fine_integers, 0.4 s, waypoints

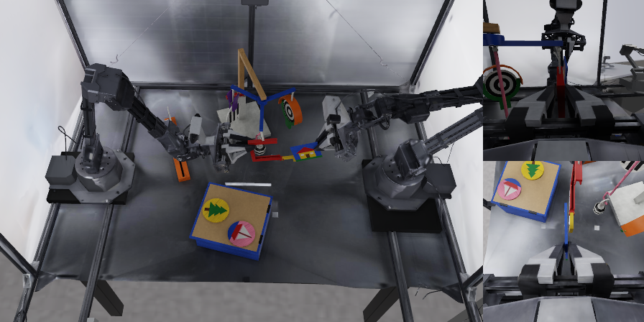R -21 -187 247, 0 64 -77, 100 5 4, 4. L -3 -6 225, -4 -97 24, -100 4 0, 11. Camera -742 4 1206, 57 1 -82, 3 -100 0
-2123,-18656,24693,-17679,-18873,-6840,366,-251,-627,22497,10052,-10423,12812,1053

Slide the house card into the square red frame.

-1046,-19079,26386,-18664,-18018,-6718,0,-439,-683,22190,10018,-10480,12742,0
